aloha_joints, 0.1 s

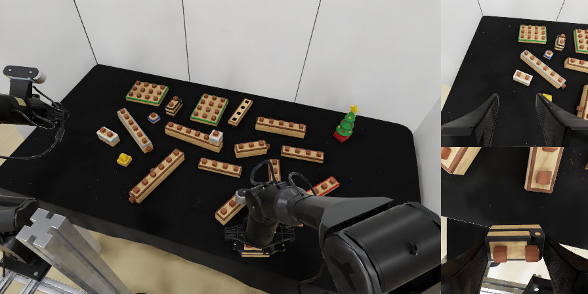R joints 43 85 -27 -2 38 25, 137 -187 63, -1 0 -100, 31 -95 0, 63. L joints 12 46 -31 -4 36 5, 233 353 225, 66 12 -74, 18 -98 0, 48. Camera -133 -193 736, 60 20 -77, 32 -95 0
[0.210, 0.802, -0.547, -0.068, 0.621, 0.083, 0.48, 0.752, 1.477, -0.476, -0.032, 0.663, 0.442, 0.63]

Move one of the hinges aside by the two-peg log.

[0.210, 0.802, -0.547, -0.068, 0.621, 0.083, 0.48, 0.751, 1.515, -0.436, -0.040, 0.588, 0.469, 0.22]
